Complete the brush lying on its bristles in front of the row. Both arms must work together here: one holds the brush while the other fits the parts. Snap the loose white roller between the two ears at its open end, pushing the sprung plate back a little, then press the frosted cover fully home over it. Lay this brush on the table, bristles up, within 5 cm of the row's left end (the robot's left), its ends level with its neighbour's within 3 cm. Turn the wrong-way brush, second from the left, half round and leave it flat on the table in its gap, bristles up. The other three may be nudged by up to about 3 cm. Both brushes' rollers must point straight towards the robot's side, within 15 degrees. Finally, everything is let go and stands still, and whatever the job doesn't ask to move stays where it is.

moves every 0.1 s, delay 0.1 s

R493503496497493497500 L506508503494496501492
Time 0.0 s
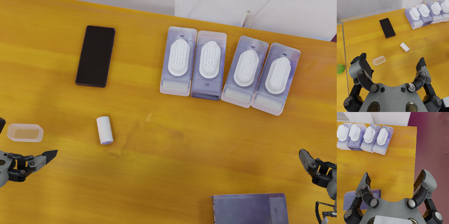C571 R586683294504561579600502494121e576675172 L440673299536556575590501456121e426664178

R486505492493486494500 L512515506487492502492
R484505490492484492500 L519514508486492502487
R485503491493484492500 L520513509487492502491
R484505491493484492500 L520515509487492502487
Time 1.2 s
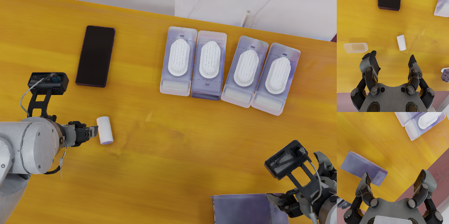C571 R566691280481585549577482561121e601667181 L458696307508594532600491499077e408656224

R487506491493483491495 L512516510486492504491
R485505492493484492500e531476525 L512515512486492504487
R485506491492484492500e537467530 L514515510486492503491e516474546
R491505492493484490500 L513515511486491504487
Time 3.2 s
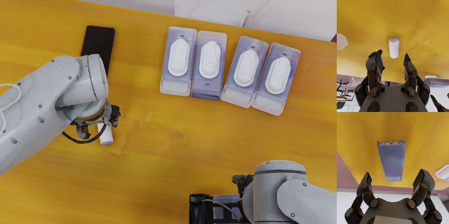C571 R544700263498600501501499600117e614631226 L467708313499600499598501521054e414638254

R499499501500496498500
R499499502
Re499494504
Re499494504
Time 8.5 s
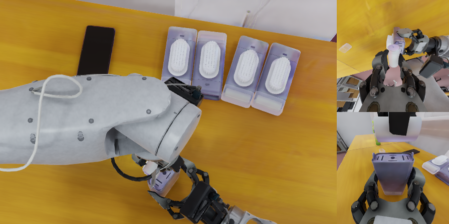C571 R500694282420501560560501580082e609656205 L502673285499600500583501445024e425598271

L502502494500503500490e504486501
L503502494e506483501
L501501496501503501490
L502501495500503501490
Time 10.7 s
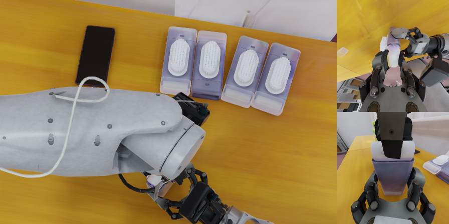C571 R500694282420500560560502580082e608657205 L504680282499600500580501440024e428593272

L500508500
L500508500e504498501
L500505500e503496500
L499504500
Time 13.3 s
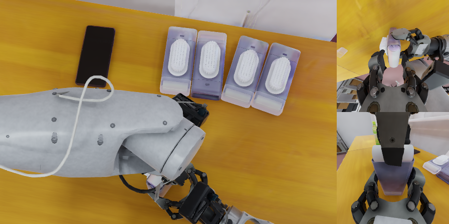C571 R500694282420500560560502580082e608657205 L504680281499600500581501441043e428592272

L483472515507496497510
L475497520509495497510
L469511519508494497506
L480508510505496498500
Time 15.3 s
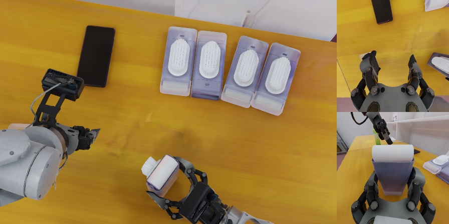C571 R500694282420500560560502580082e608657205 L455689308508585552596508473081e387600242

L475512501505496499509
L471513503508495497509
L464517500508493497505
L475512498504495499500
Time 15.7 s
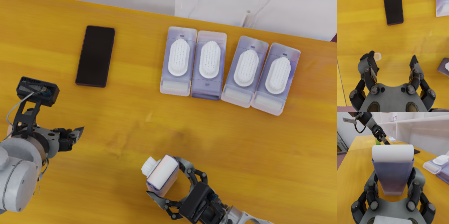C571 R500694282420500560560502580082e608657205 L445693309507578562598507481089e382602234

L475513498504496498508
L471512501508495497508
L463517498507493498506
L476513497504496498500
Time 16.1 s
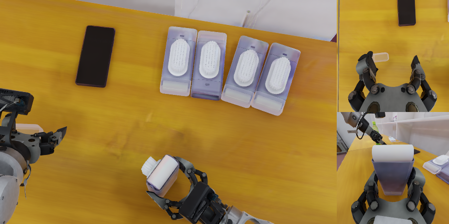C571 R500694282420500560560502580082e608657205 L435697310505572569599505487096e380603229

L479511498503497499509
L481509499504497499508
L481509498504497499505
L485508498503497499500
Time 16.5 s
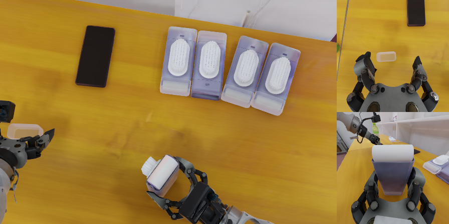C571 R500694282420500560560502580082e608657205 L427700310504566575600503492104e379603226

L487507498
L491505498501499499500
L492503499502499499500
L492504499
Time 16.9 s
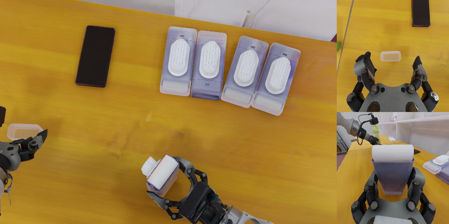C571 R500694282420500560560502580082e608657205 L423702309503564576600502494104e379603226

L493504499501499500500
L493503499
L494504498501499500500
L496503499
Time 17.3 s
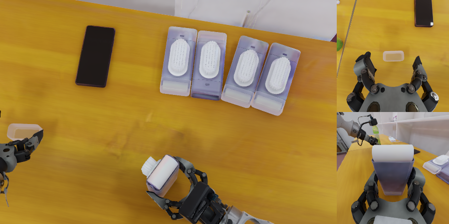C571 R500694282420500560560502580082e608657205 L421703309502563578600502496104e379604226

L498503499
hold
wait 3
L501512501500500500496
L502522504
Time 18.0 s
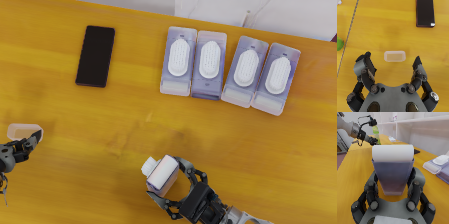C571 R500694282420500560560502580082e608657205 L420704310501562578600502496104e379604227

L503527504499500500492
L503527505499500500494
L502519503
L501510501
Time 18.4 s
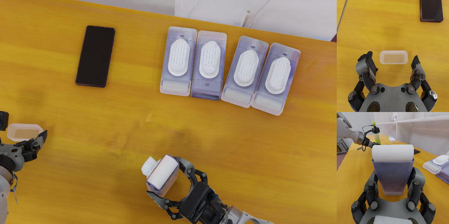C571 R500694282420500560560502580082e608657205 L421713312502563578600502496097e383609234

L500503500500500500460
L500501500501500500460
L500500500501500500460
L500500499500500500460
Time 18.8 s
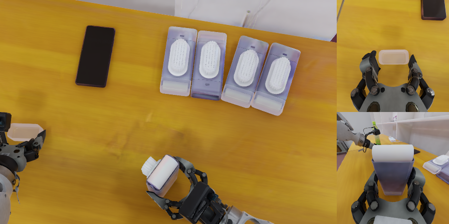C571 R500694282420500560560502580082e608657205 L421715312502562578600502496081e384610235

L500500499500500500460
L500500500500500500460
L502491496494500500490
L504481492488500501490
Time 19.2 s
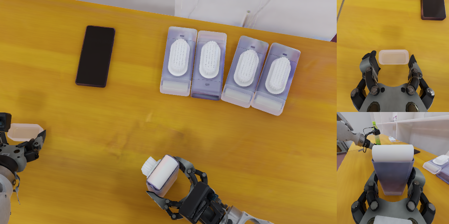C571 R500694282420500560560502580082e608657205 L421715311502564577600502496081e383610235

L506483493485500501490
L508490494483500500490
L508494493483500500490
L508495494483500501490
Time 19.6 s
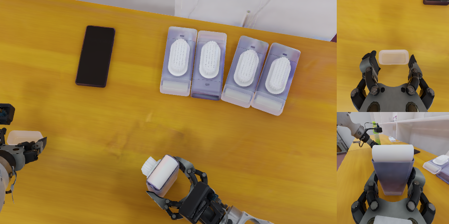C571 R500694282420500560560502580082e608657205 L424712305501583555600502496081e381604232

L508496494483500501490
L509495495483500501490
L508496494483500501490
L508497494483500501490e508504513
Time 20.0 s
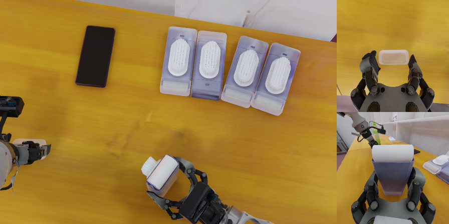C571 R500694282420500560560502580082e608657205 L426712301500594533600501495081e382603234

L507498493482500501490e509506515
L507499492482500501490
L508499492482500501490
L508498493482500501490
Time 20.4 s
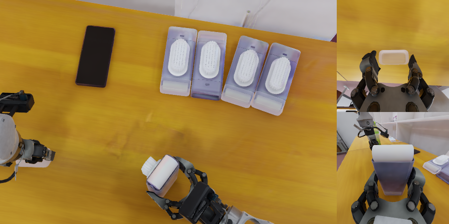C571 R500694282420500560560502580082e608657205 L429712296499600505600501495081e387604241

L508498493482500502490
L507499492482500502490
L507499492482500501490
L506500491482500501490
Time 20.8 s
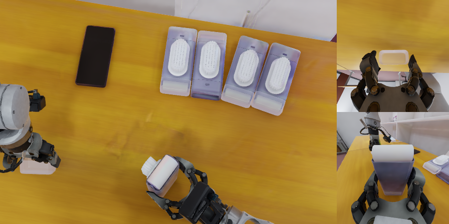C571 R500694282420500560560502580082e608657205 L433712291499597477600500495081e394606251

L506500491482500502490
L506501489481500502490
L506504491483500502490
L505508492485500502490
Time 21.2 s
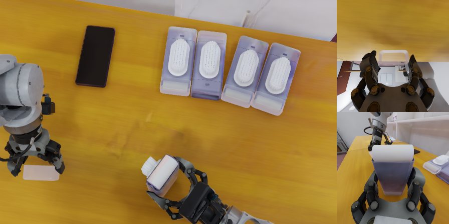C571 R500694282420500560560502580082e608657205 L435712286498587451600500494081e404609260

L503507495491500501490
L501507498497500501490
L500507500e509498505
L500507500e509497506
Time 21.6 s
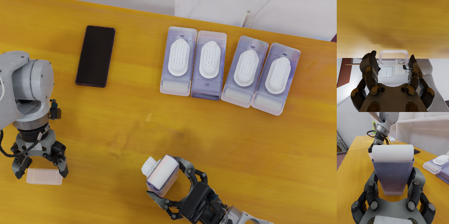C571 R500694282420500560560502580082e608657205 L437715284497581442600500495081e412614264

L498505502
L500502502500500500521
L501501501500500500521
L500501500500500500518
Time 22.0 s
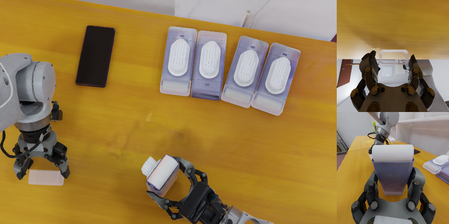C571 R500694282420500560560502580082e608657205 L437716285497581442600500494097e414613265

hold
hold
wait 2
L500500501508500499500
L500500501516500499500
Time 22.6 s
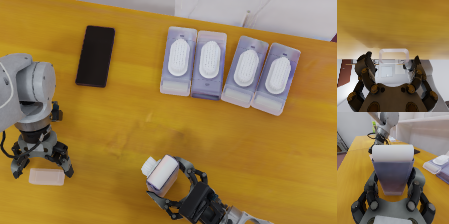C571 R500694282420500560560502580082e608657205 L437717285497582444600500494101e413613264

L500497500518500498500
L502497500518500498500
L501497500518500498500
L502497500518501498500
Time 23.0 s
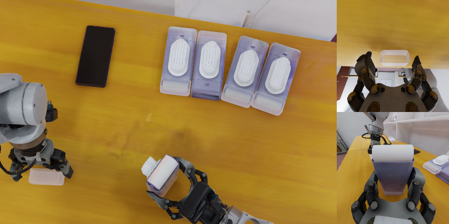C571 R500694282420500560560502580082e608657205 L436717285497594467600501495101e400607257

L501497500518501498500
L502497499517500498500
L501497499517500498500
L501498498518501498500
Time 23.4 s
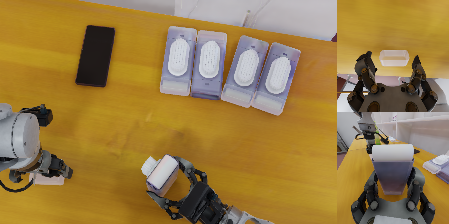C571 R500694282420500560560502580082e608657205 L436716286498600493600502495101e391604247

L501499497518500498500
L501499497517500498500
L500499497517500499500
L500499496517500499500
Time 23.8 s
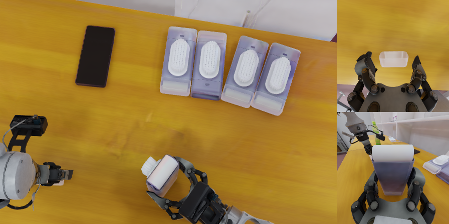C571 R500694282420500560560502580082e608657205 L437715287499597525600502495101e384605237

L500500495516500498500
L499501495516500499500
L499501495517500499500
L500501495517500499500
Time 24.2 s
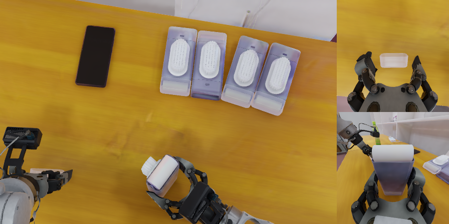C571 R500694282420500560560502580082e608657205 L437714288501587550600502495101e382606232

L498502494516500499500
L500502494516500499500
L500502494516500499500
L500503495516500499500
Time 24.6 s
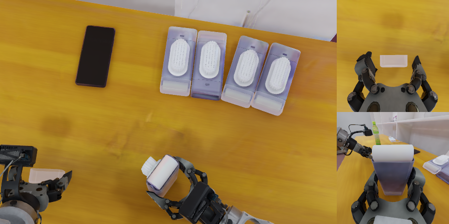C571 R500694282420500560560502580082e608657205 L437713288502570571600502496101e382610232

L499504495508500500500
L499504495
L500500500
hold
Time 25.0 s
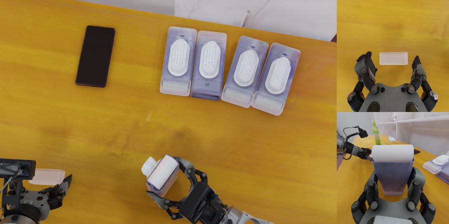C571 R500694282420500560560502580082e608657205 L437714286502565576600502496101e383614233

L500502501500500500493
L500504501500501500493
L500503501500501500460
L500501500500500500460
L500500500500500500460
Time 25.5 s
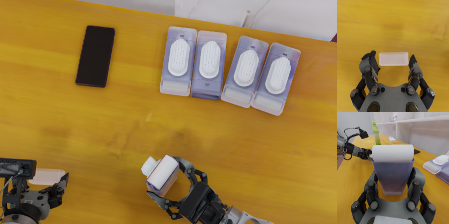C571 R500694282420500560560502580082e608657205 L437715287502565576600502495082e383614233

L500500500500500500460
L500500500500500500460
L500500500500500500460
L507480499496501499490
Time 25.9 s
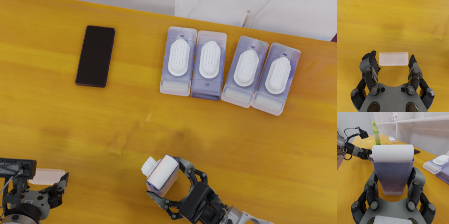C571 R500694282420500560560502580082e608657205 L437715287502565576600502495082e382612232

L514459498492502499490
L524450502489504497490
L530455502485505496490
L532455504485505496490
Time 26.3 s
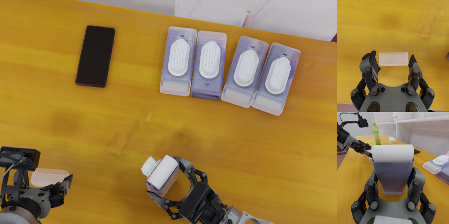C571 R500694282420500560560502580082e608657205 L443703284507577563600499491082e379605227

L533454504486505496490
L533456504486504496490
L533458503485503496490
L534460503485502496490
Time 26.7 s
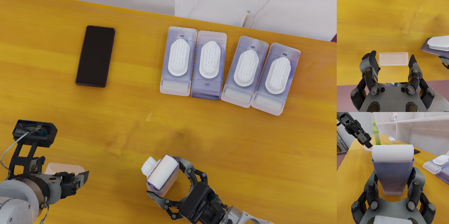C571 R500694282420500560560502580082e608657205 L456688283515590540599490486082e379601227

L533463504485500496490
L533468504485497495490
L532473503485495495490
L529479502486492496490e523476531
